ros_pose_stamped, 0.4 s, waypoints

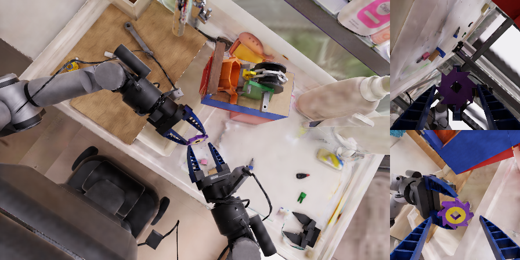R 312 -166 107, 55 79 -28, 53 -59 -61, 83. L 327 -132 105, -3 -97 -23, 65 -20 73, 69. Camera 249 -71 743, 15 -8 -98, 56 -81 15
right_pose: {position: {x: 0.3116, y: -0.1665, z: 0.1067}, orientation: {x: -0.793, y: -0.110, z: -0.408, w: 0.440}}
right_gripper: {position: 0.0835}
left_pose: {position: {x: 0.3275, y: -0.1321, z: 0.1045}, orientation: {x: 0.740, y: 0.265, z: -0.228, w: 0.575}}
left_gripper: {position: 0.0690}

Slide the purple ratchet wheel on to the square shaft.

right_pose: {position: {x: 0.3187, y: -0.1559, z: 0.1014}, orientation: {x: -0.795, y: -0.107, z: -0.409, w: 0.434}}
right_gripper: {position: 0.0828}
left_pose: {position: {x: 0.3277, y: -0.1321, z: 0.1045}, orientation: {x: 0.740, y: 0.265, z: -0.227, w: 0.575}}
left_gripper: {position: 0.0276}
